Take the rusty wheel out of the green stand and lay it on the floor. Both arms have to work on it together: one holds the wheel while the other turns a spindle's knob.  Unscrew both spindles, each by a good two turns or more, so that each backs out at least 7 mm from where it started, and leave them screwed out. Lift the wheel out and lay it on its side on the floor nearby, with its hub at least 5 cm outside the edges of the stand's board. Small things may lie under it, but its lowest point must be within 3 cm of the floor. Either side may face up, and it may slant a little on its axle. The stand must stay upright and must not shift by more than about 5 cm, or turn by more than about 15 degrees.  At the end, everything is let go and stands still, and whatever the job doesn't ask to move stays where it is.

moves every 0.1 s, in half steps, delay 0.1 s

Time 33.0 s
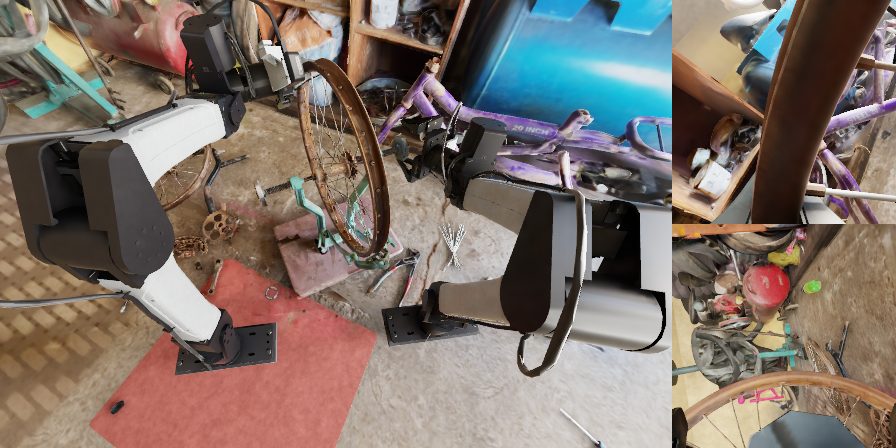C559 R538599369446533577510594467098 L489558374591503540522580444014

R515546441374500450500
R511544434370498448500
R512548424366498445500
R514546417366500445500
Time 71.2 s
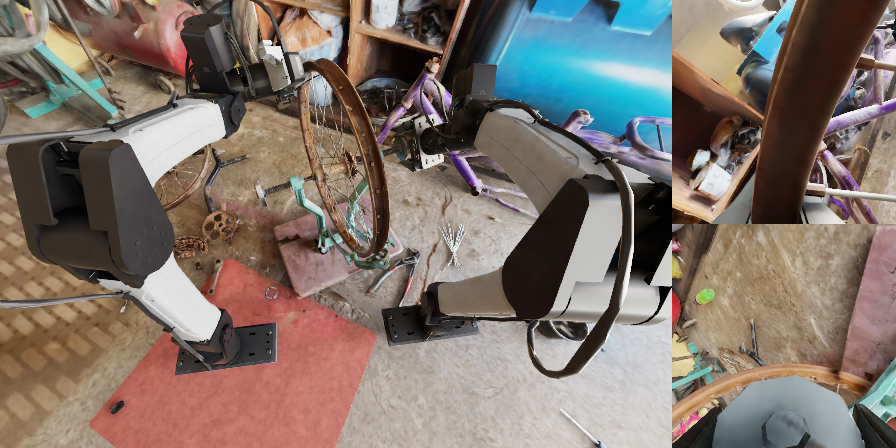C559 R536601363454564561524576439061 L489557373592502540522580444014

R493454522575496530490
R493450518577496530490
R495450514577496530490
R496448510577496530490
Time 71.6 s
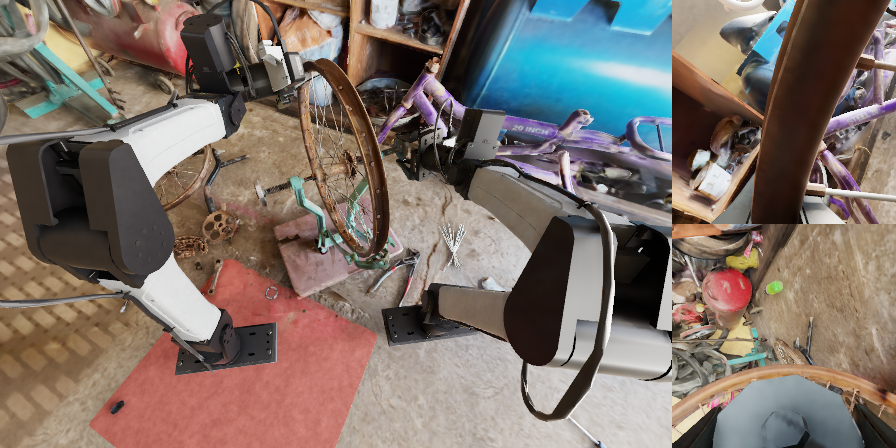C559 R535600364447533578511594467061 L489557373592502540522580444014

R498450506575496530490
R498452500573496528490
R498472502551498523490
R498494504531498518490
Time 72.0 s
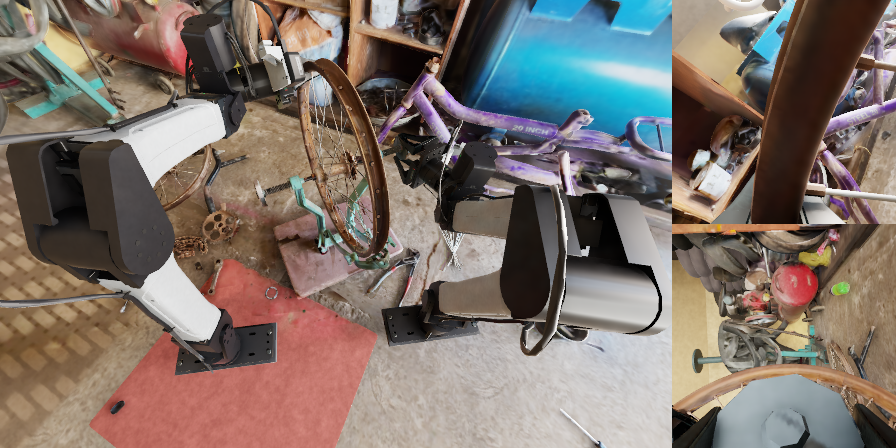C559 R535598365444501583498600497061 L489557373592502540522580444014

R498496506515498511530
R500496506508500506530
R500492504504500504520
R500478502510500500500
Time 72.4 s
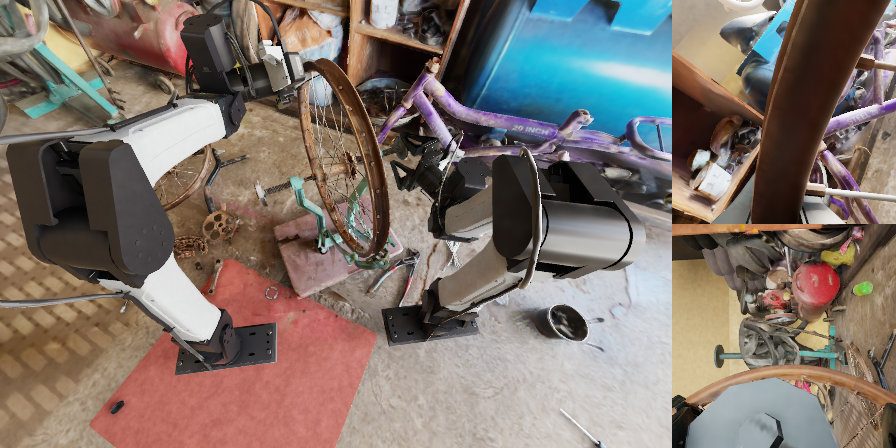C559 R535600365444497583493600499090 L489557373592502540522580444014

R498478502510500500500
R498478502512500499500
R506504504490498494508
R516534507469498488508
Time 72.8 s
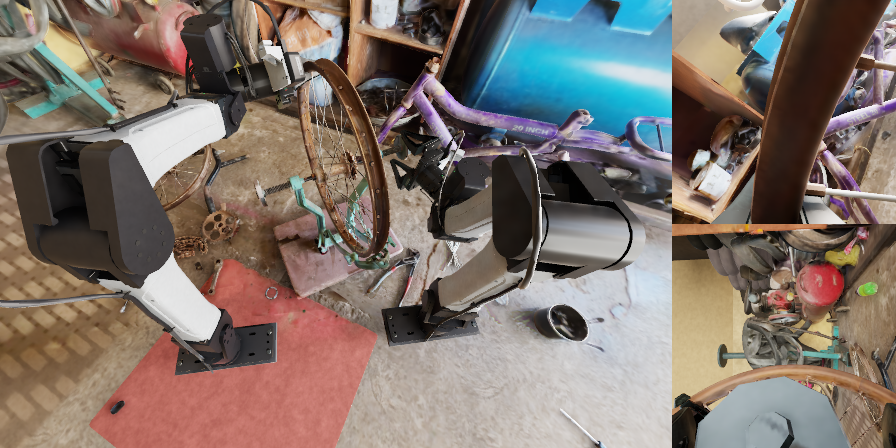C559 R535599365444496583493600501093 L489557373592502540522580444014

R524536505447496477505
R528526501433496469500
R523526489418496464500
R513548473400496463500
